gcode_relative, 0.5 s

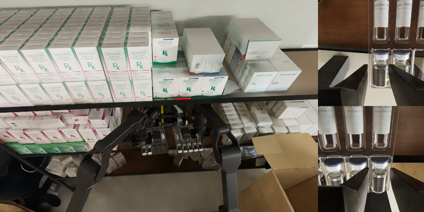R 387 -277 59, -24 -9 -97, 5 -100 8, 23. L 372 26 70, 2 1 -100, 7 -100 -1, 23. Camera -44 -36 853, 66 -4 -75, -6 -100 0

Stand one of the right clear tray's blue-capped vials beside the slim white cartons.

T1 G91 G1 X0.5 Y-2.3 Z-1.9 A-0.2 B0.4 C-0.1 S23.9
T2 G91 G1 X5.5 Y-4.2 Z-6.1 A0.0 B0.0 C0.0 S23.3
